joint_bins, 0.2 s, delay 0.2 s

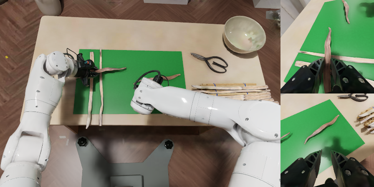R joints -6 -61 -19 -99 149 -16 -75, 459 -98 82, 38 -19 -91, -44 -90 0, 25. L joints 51 -71 -72 -51 27 6 -66, 580 168 32, 34 -51 -79, -93 -30 -21, 15. Camera 150 11 890, 36 -7 -93, 3 -100 8

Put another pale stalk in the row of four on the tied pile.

127 104 128 142 123 152 139 78 128 128 128 128 128 128 128 0
